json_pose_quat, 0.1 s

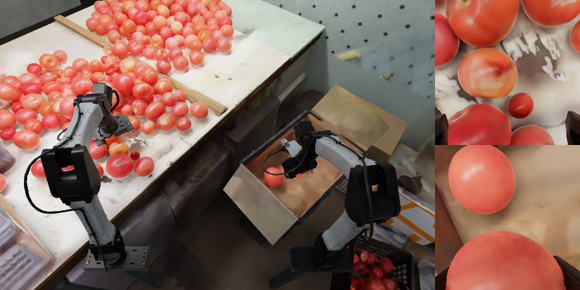R 303 -287 62, 8 4 -100, 44 -90 0, 65. L 404 397 141, 22 7 -97, 53 -84 6, 91. Camera -165 27 923, 57 -2 -82, 0 -100 2
{"right": {"position": [0.303, -0.287, 0.062], "rotation": [0.012, -0.973, -0.225, -0.044], "gripper": 0.065}, "left": {"position": [0.404, 0.397, 0.141], "rotation": [0.001, -0.953, -0.279, -0.117], "gripper": 0.091}}

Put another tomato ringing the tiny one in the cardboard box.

{"right": {"position": [0.295, -0.292, 0.068], "rotation": [0.007, -0.975, -0.220, -0.038], "gripper": 0.063}, "left": {"position": [0.396, 0.406, 0.129], "rotation": [0.029, -0.954, -0.286, -0.090], "gripper": 0.092}}
